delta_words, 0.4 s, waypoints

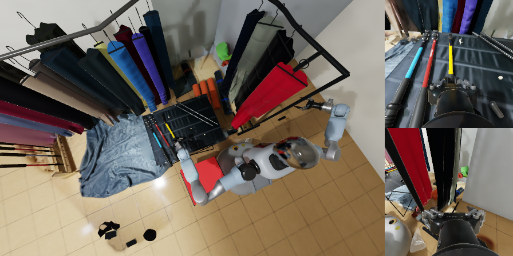R 958 1200 524, -65 59 48, 59 0 81, 104. L -177 1391 211, -34 75 56, 85 0 53, 25. Camera 1412, 0 97 23, 100 0 0

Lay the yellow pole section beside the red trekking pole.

L left 1 tipaway 0 open 15
